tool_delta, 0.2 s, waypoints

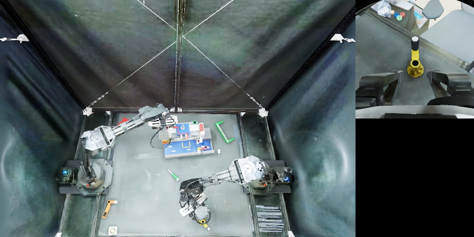R 150 1160 -2, 42 71 -57, -81 1 -59, 39. L -50 1045 449, -1 100 -1, 99 1 12, 60. Camera 1219, 3 90 43, 100 -3 0

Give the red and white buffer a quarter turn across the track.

R500500500500500500501 L500500500500500500496
